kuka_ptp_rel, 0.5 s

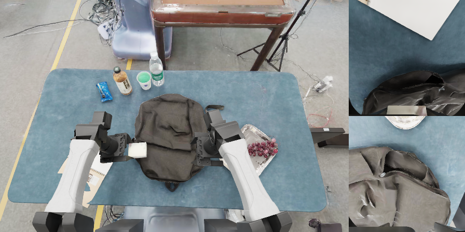R joints 15 113 106 -83 -11 105, 355 -82 152, -3 19 -98, -100 0 3, 74. L joints -1 112 100 -79 11 -94, 369 163 128, -2 -19 -98, 100 5 -3, 55. Camera 200 -17 885, 39 1 -92, -1 -100 -1

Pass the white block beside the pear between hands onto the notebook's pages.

R: PTP_REL {A1 0.09, A2 0.04, A3 -0.01, A4 0.04, A5 0.01, A6 0.08}
R: GRIP(73.8)
L: PTP_REL {A1 9.34, A2 3.59, A3 4.48, A4 -2.91, A5 -0.04, A6 9.55}
L: GRIP(39.8)
